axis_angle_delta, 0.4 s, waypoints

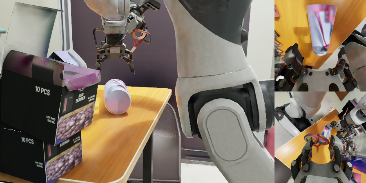R 241 -216 275, -39 74 -54, 63 65 43, 55. L 282 -19 123, 4 -9 -100, -92 -40 0, 119. Camera -34 892 269, 24 -95 -21, -97 -25 0

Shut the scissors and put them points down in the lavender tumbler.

right rotation: 0.35 0.57 -0.74 0.1; gripper: 3.0
left position: 0.2 -0.6 0.1; rotation: 0.91 0.34 -0.25 5.7; gripper: 12.1
